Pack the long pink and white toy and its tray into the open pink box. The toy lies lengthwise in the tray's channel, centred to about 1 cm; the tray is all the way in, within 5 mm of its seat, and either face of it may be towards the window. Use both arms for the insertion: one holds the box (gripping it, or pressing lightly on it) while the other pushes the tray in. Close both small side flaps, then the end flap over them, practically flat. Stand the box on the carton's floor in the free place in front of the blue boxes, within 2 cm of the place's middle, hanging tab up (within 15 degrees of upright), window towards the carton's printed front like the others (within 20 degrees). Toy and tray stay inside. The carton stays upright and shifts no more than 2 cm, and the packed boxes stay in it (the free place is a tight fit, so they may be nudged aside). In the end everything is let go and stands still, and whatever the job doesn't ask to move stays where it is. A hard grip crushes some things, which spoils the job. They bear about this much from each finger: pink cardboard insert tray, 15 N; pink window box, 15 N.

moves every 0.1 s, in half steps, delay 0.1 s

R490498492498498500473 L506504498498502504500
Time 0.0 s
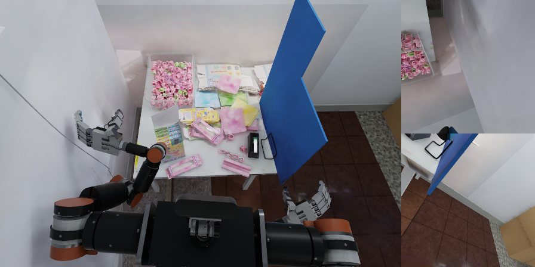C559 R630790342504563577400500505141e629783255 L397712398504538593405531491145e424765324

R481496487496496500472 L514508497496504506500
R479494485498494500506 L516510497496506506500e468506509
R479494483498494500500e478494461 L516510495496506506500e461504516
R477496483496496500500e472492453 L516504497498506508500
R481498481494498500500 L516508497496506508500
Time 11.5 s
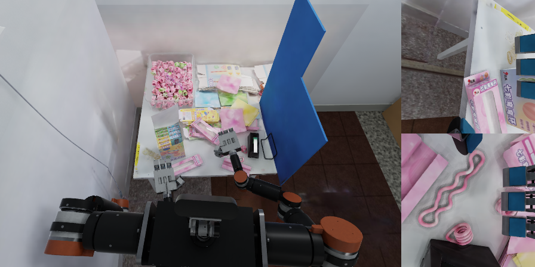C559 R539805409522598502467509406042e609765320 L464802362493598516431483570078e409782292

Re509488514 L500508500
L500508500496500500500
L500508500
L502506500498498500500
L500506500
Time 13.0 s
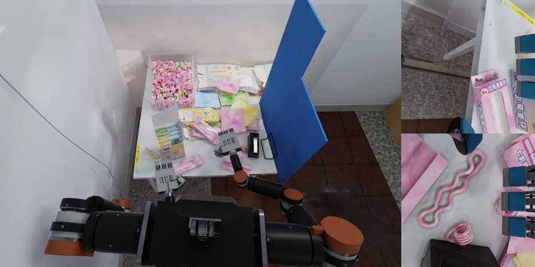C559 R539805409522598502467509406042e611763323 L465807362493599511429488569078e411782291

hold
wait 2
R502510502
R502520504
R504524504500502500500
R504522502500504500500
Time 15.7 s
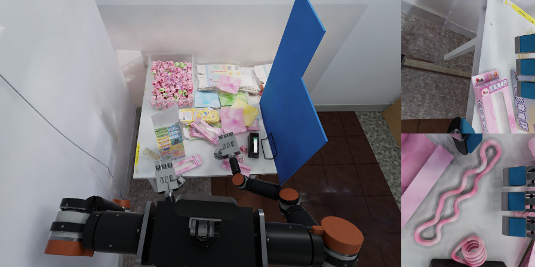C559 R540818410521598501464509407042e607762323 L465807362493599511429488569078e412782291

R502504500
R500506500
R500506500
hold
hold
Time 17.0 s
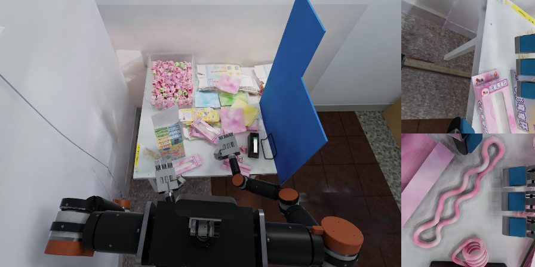C559 R540820411521598501464509407042e607762323 L465807362493599511429488569078e412782291

R500504500
R500504500
R500504500
R500504500
R498504500
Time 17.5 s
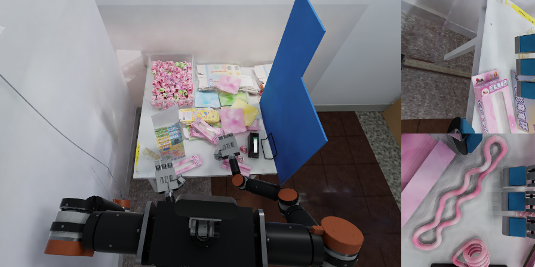C559 R540821411521598501464509407042e606762323 L465807362493599511429488569078e412782291

R498504500
R500500500
hold
hold
R502498502
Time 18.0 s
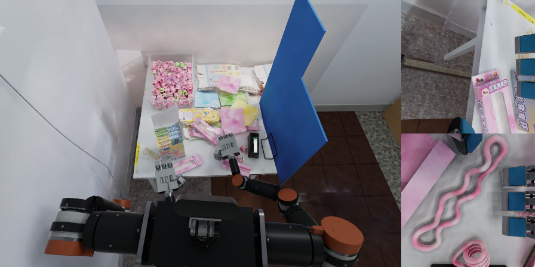C559 R540821411522598501465509407042e606762322 L465807362493599511429488569078e412782291

R502496502
hold
hold
hold
R498502502500500500493
R498502504498500500493
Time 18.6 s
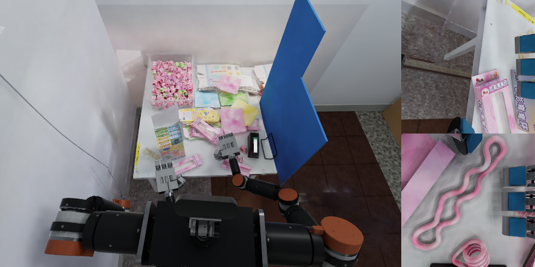C559 R540821411521598501465509407041e606762323 L465807362493599511429488569078e412782291

R496502502
R496502502498498500500
R496504502
R498502504496498500493
R498502502494498500493
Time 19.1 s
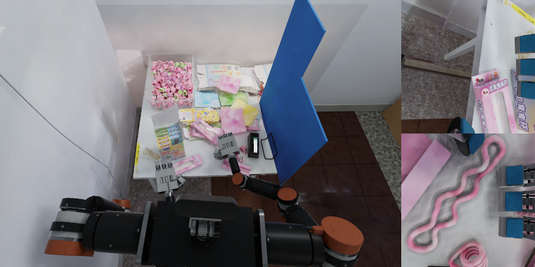C559 R539822412521598499466507406033e605761323 L465807362493599511429488569078e412782291

R498502504494498502500
R500502504
R500502504494500502494
R498504502490498502494
R498502502494498502500
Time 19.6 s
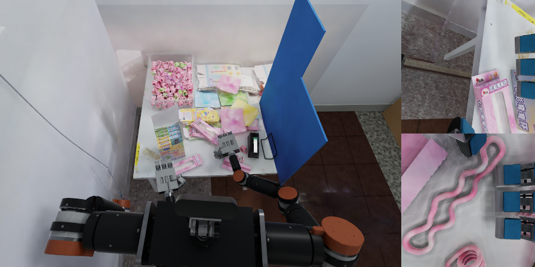C559 R539823412520598494467501406022e606760324 L465807362493599511429488569078e412782291

R500500502498500502493
R502500500500500500493
hold
hold
hold
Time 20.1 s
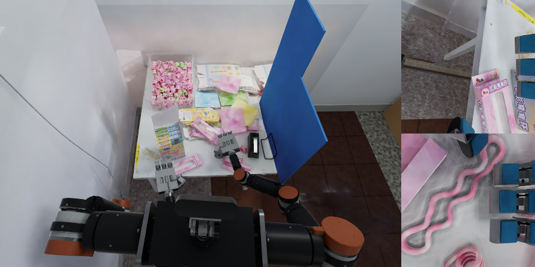C559 R539823412519598492468499405014e606760325 L465807362493599511429488569078e412782291

hold
hold
hold
R500500500500500500496
hold
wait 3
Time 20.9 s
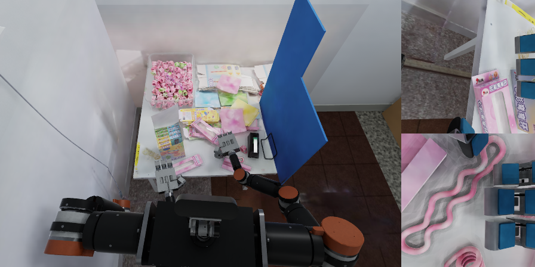C559 R539823412519598492468499405007e606760325 L465807362493599511429488569078e412782291

hold
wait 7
R500488500 L498504498498500498517
R500476500 L498508496498500498517
R500472500 L498508494498502498508
R500472500 L500508494
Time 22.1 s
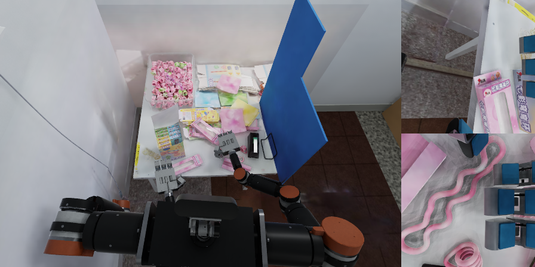C559 R539819412520598492468499405007e608759325 L465808362495599509429490569090e411782291

R500478500 L500506496
R504484490 L498508496498500498517
R507488480 L498512494496500498517
R509490478 L498514492496502498508
R505494488 L498508494
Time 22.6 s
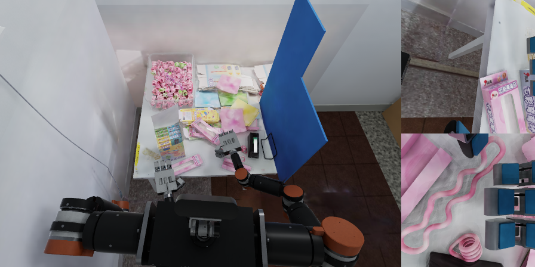C559 R540814410519598493468499405007e612759326 L465811360496600507429492570105e410782290

R505500486 L498506496498500500517
R509502478 L500508496498500498517
R511502473500498500500 L500510494498502498508
R509502476 L498510494
R505502486 L498506496
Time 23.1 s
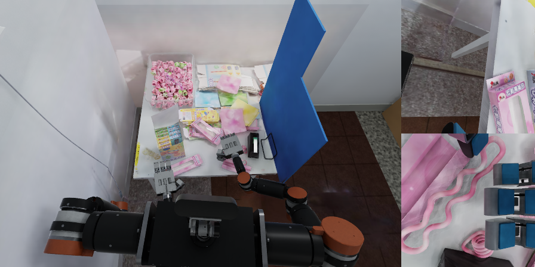C559 R542814404519598493468499405007e616761324 L464813359497600505430494571121e408783289

R505502486 L498504500
R507502484 L498502504
R507502482 L498502504
R505502484500498500500 L498502504
R505502486 L498502504
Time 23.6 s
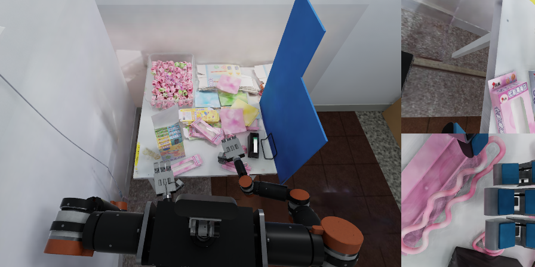C559 R543814400519598493469499405007e619763323 L464814359497600505430494571121e408783289

R505502488 L498502504
R504502490 L498502504
R504502490
R504500490 L498500502
R504500492 L498502502
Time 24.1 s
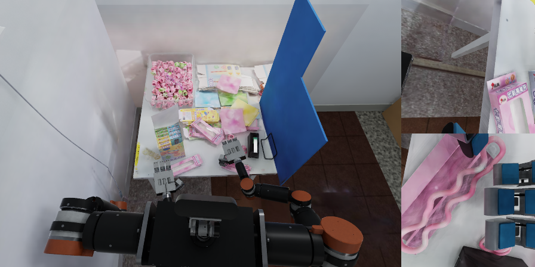C559 R544815397519598493469499405007e622764322 L464814360497600505430494571121e407783290

R504502492 L498502502
R504502492 L498500502
R504500494 L500500502
R502500494 L500500502
R502500494 L498500502
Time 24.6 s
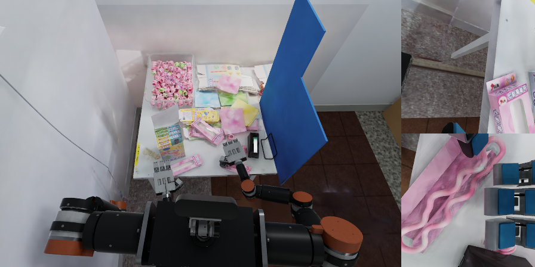C559 R545815395519598493469499405007e623765321 L463814360497600505430494571121e407783290

R502500496 L498502502
R502502496500498500500 Le502502490
R502502496 L500500502e502502490
R502500496
R502500496 L500500502
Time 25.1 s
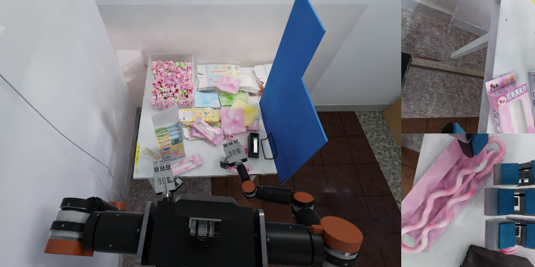C559 R546815394519598493470499405007e624765320 L463815361497600505430494571121e407783289

R502500496
R502500496 L498502502
R502502494
R502502494
R502500496
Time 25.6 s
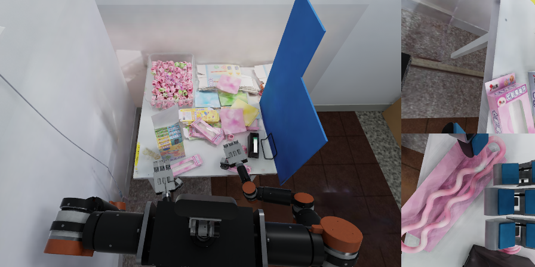C559 R546815392519598493470499405007e625766320 L463815361497600505430494571121e407783289

hold
hold
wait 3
R502510500504496500500 L500510502
R502518500508492500500 L500518502
R504520500504494498500 L498522500
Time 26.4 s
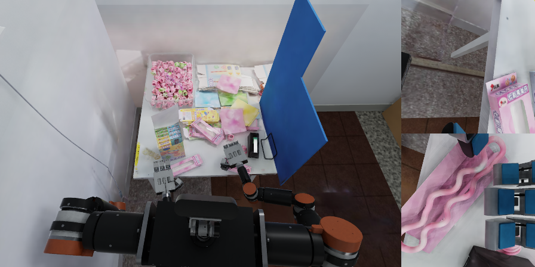C559 R546816392519598496472501404007e626766319 L463816361498600505430494571121e407783289

R502516500 L500522500
R500504500500500500517 L500522500
R500494500500500500517 L500520500
R500496500500500500506 L498512500
R500490500500500500512
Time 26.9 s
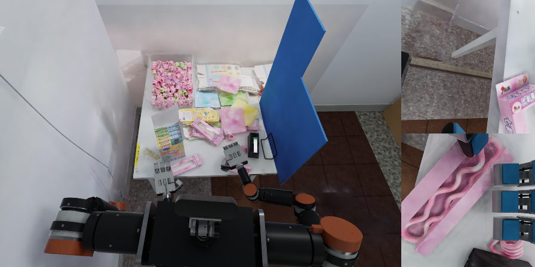C559 R547818392520598497474502403019e627766319 L463822361497600505430494571121e407783289

R500484500500500500512
R500490500500500500506
R500490500500500500509
R500488500500500500509
R500488500500500500505
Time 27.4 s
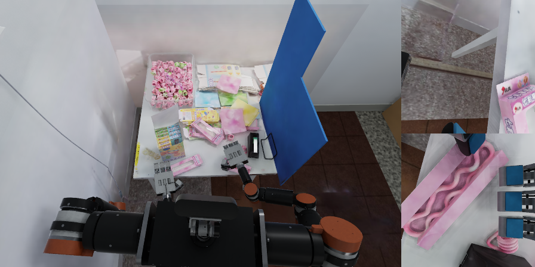C559 R547815392520598497474502403035e627766319 L463822361497600505430494571121e407783289

R500488500
R500490500
R500492500500500500513
R498492498500500500513
R498492496500500502507
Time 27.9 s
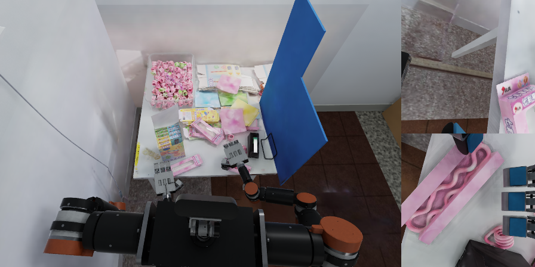C559 R547812392521598497474502403045e627765320 L463822361497600505430494571121e407783289

R498494496
R500496498
R500494498
R500496498
R500496498500500500513
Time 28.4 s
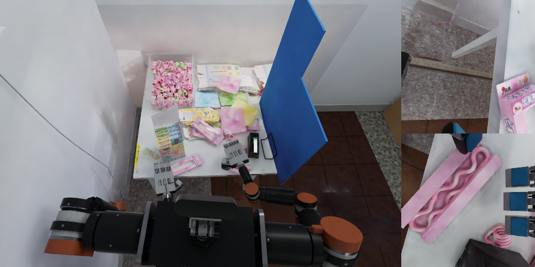C559 R546811391520598497474502403048e628765320 L463822361497600505430494571121e407783289

R500496498500500500513
R498496500500500500507
R498496500
R498496498
R500496498
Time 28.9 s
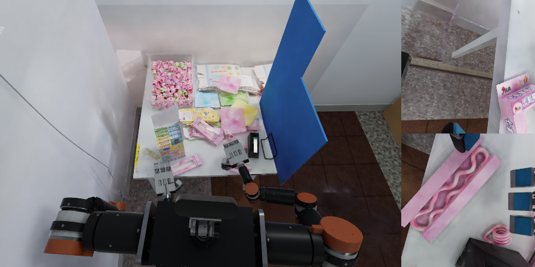C559 R546810391520598497474502403060e628765320 L463822361497600505430494571121e407783289

R500496498
R498496498
R498496498
R500494498
hold
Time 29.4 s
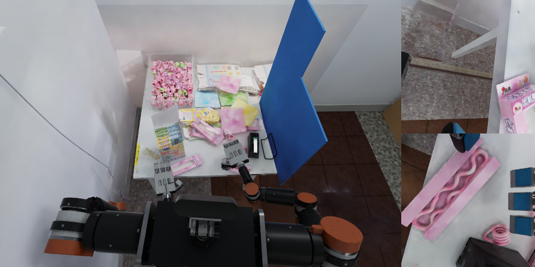C559 R546809390520598497474502403060e628765320 L463822361497600505430494571121e407783289

hold
hold
hold
R503500488500504500514 L500498504498500500494
R509500478502508500514 L500496506498500500494
R509500474502506500507 L500496506500500498492
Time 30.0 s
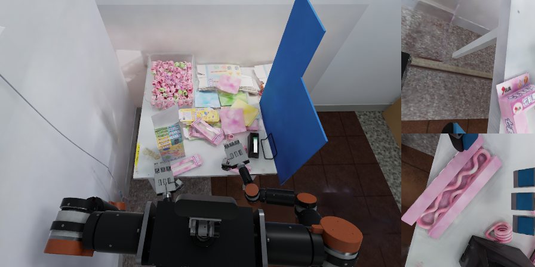C559 R547808389520598497472503404069e628766319 L463822362497600504430495571119e407783289

R509500474502506500500 L500496506
R509500474502508500500 L500496506
R505502478502506500500 L500496504
R511502483502506502508 L500496506500498500494
R521504485502508502508 L500498508500498500494
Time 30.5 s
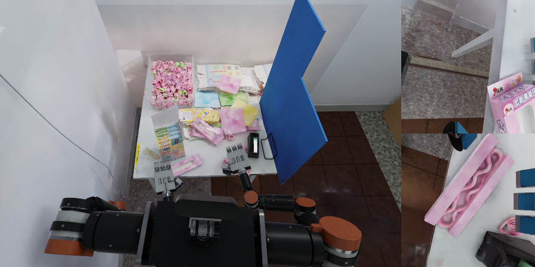C559 R550808382520598498466505406074e627769315 L463821363498600504430495571110e407783290

R525506485502508500500 L500496506500498500493
R523504485502508500500 L500496506500498500495
R523504487502508500500 L500496508
R516504491 L500496506
R516504491500504500506 L500498504500498500488
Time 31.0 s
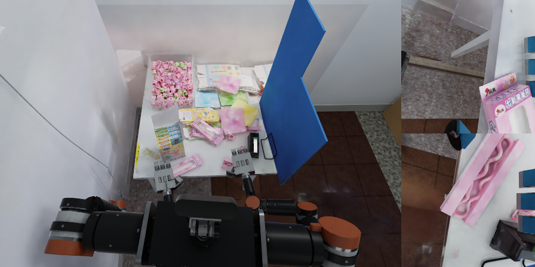C559 R556809379519598499459507409078e629772311 L463820365498600504429495570098e408783290

R524504491502506500506 L500498504500498500494
R526506491502508500500 L500498506
R526506491502508500500 L500498506500498500496
R526504491502508502500 L500498506
R522504493502506502500 L500498504
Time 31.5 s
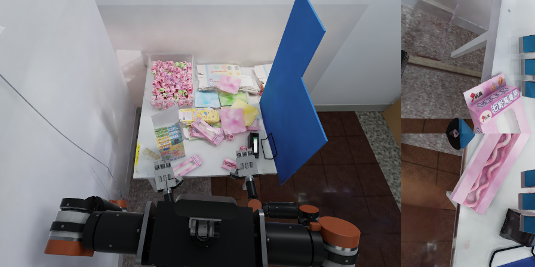C559 R562810377519598499453508412083e632773308 L463820366498600504428496569086e409782291

R520506493502506500506 L500500506500498500495
R522506493502506500506 L500500506500498500493
R520506493500506500500 L500498506
R518506493500506500500 L500498506
R516506493502504500500 L500498506500498500500
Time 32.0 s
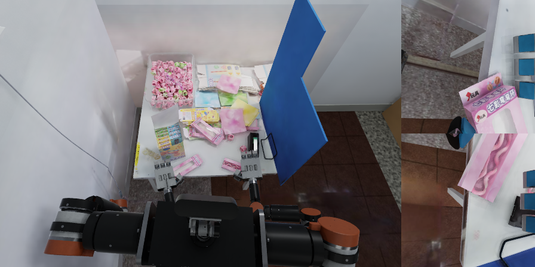C559 R568811375518598500448509415087e634774305 L463820367498600504427495568074e410782292

R514504495502504500500 L500498504
R508508500 L498500504500498500494
R502512502 L498500504500500500494
R502512500 L500498504
R502510500 L498498504
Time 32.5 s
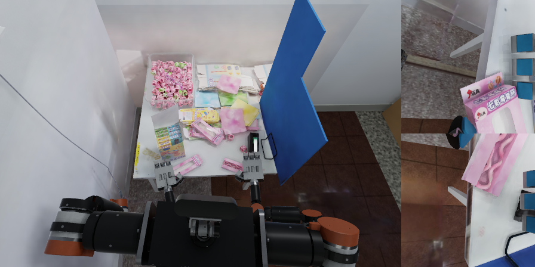C559 R570813375518598500446510417087e635775303 L462819369498600504426496567068e411782292

R502510502 L498500504
R502508502 L500500504
R502508500 L500498504
R502508500 L500498502500500500494
R500506502 L500500500500500500494
